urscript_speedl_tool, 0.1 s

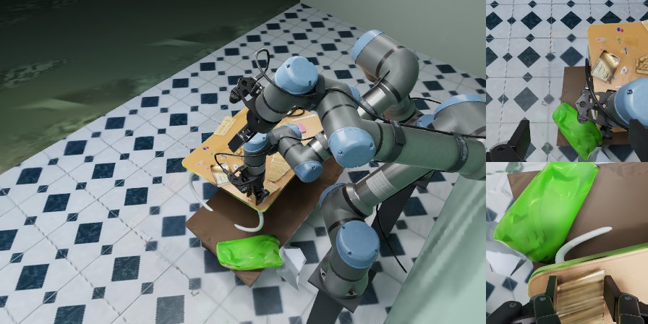R 43 1052 806, 1 100 0, -65 1 76, 45. L 1 658 701, -37 88 31, 63 -1 78, 88. Camera 1073, 0 73 69, 100 0 0

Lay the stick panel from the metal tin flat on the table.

speedl(in_tool([0.000, -0.003, 0.013, 0.00, 0.00, 0.00]), a=5) # right
rq_move(83) # right
speedl(in_tool([0.000, 0.000, 0.000, 0.00, 0.00, 0.00]), a=5) # left
rq_move(0) # left
